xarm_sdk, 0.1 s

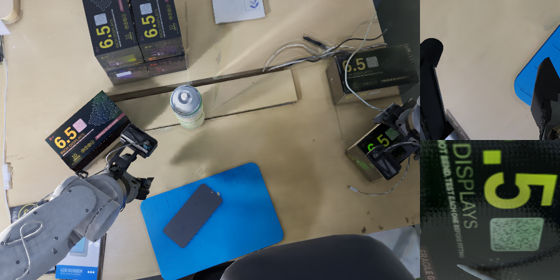R 374 -390 89, 1 1 -100, 86 51 1, 120. L 368 197 115, 33 -28 -90, -67 -75 -2, 47. Camera 204 64 1148, 21 -3 -98, -14 -99 0
right.set_servo_cartesian([373.8, -390.1, 88.8, 179.3, -0.3, 120.6])
right.set_gripper_position(843)
left.set_servo_cartesian([367.7, 197.3, 115.1, -179.0, -25.5, -42.2])
left.set_gripper_position(328)

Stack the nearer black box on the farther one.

right.set_servo_cartesian([372.7, -392.1, 84.7, 180.3, 0.3, 120.6])
right.set_gripper_position(565)
left.set_servo_cartesian([332.7, 136.4, 109.5, -179.8, -20.5, -44.9])
left.set_gripper_position(466)
